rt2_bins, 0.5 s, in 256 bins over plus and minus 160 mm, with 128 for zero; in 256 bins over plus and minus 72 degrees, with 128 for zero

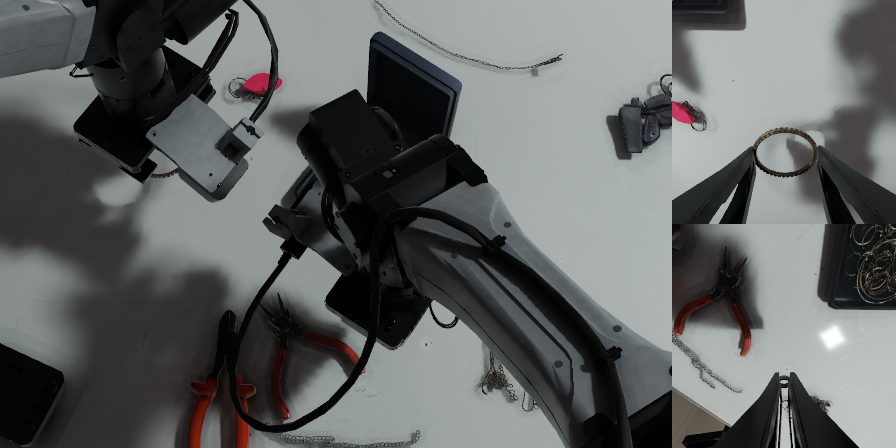R 193 -32 71, 2 2 -100, 98 -18 1, 9. L 243 209 68, 1 -1 -100, -98 18 -1, 54. Camera -40 -82 882, 32 14 -94, 40 -92 0

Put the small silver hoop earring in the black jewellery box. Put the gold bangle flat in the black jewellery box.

0 182 171 112 128 128 124 245 128 130 128 128 128 129 141
